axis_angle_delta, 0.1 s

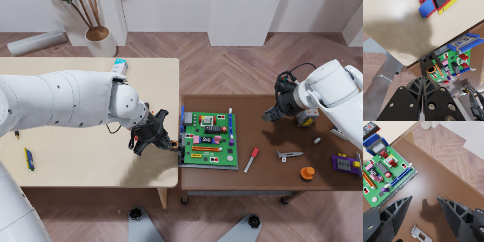R 551 -221 122, 27 28 -92, 69 -72 -1, 61. L 402 124 136, -3 -44 -90, 87 -46 19, 0. Camera 85 64 814, 51 3 -86, 5 -100 0

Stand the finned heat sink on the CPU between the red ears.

right position: 0.4 -3.9 1.0; rotation: -0.09 -0.15 -0.99 6.5; gripper: 6.2
left position: 0.0 0.0 0.0; rotation: -0.99 -0.14 0.10 0.1
